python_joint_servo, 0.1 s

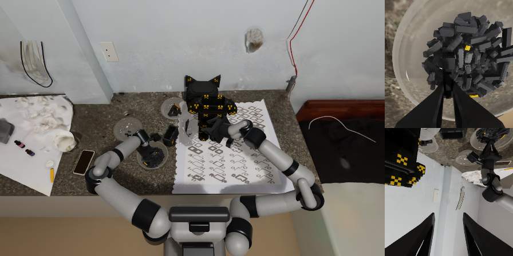R joints 34 120 103 -126 -50 -45 9, 388 -48 364, 54 69 -48, -82 56 -12, 40. L joints -84 56 -88 -95 48 58 -38, 406 279 52, 0 -1 -100, -77 -64 1, 13. Camera -121 22 1140, 54 -1 -84, -1 -100 0
right.servo_j([0.585, 2.091, 1.802, -2.203, -0.866, -0.783, 0.149])
right.gripper.move(0.040)
left.servo_j([-1.466, 0.981, -1.532, -1.652, 0.843, 1.015, -0.657])
left.gripper.move(0.013)

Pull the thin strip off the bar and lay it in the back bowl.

left.servo_j([-1.492, 0.985, -1.533, -1.655, 0.836, 1.025, -0.686])
left.gripper.move(0.000)
